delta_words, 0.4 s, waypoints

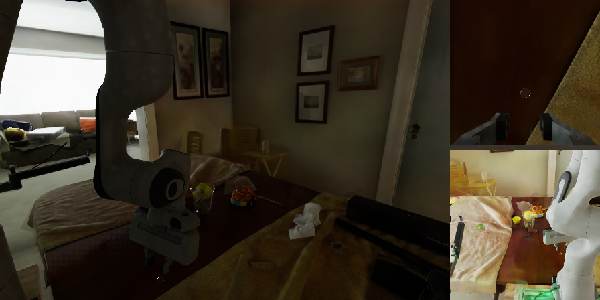R -171 425 453, -17 94 -30, 88 1 -48, 35. Camera 480, 0 27 96, 100 0 0

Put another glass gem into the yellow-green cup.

R right 3 down 3 away 2 tipaway 0 open 1
